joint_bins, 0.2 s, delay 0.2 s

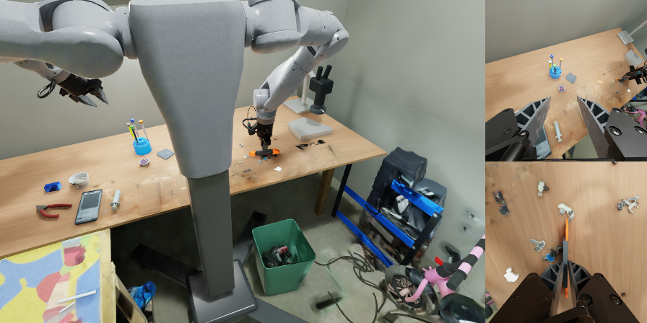R joints -26 -27 -31 -94 28 31 22, 265 -316 25, 1 0 -100, 98 -21 1, 5. L joints 57 14 -38 -123 -98 40 -7, 334 277 315, 35 -38 -85, -40 -89 23, 45. Camera -628 101 707, 75 -27 -60, -34 -94 -1

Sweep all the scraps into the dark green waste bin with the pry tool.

122 135 126 115 128 133 116 0 128 128 128 128 128 128 128 141
